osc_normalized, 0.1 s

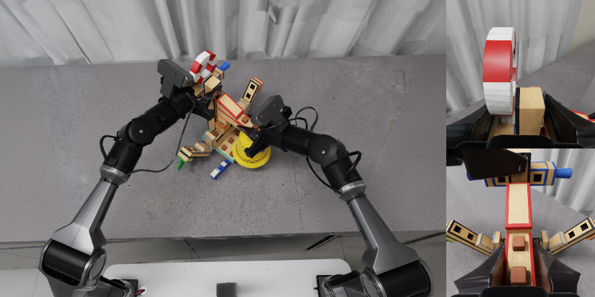R 380 -61 206, 59 65 -48, 74 -67 0, 31. L 460 27 269, 72 -65 -26, -67 -74 0, 48. Camera -6 -8 888, 42 1 -91, -2 -100 -2

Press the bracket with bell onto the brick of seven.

[0.001, 0.000, 0.002, 0.000, 0.000, 0.000, 1.00, 0.000, 0.005, 0.011, -0.005, -0.006, 0.005, 0.95]
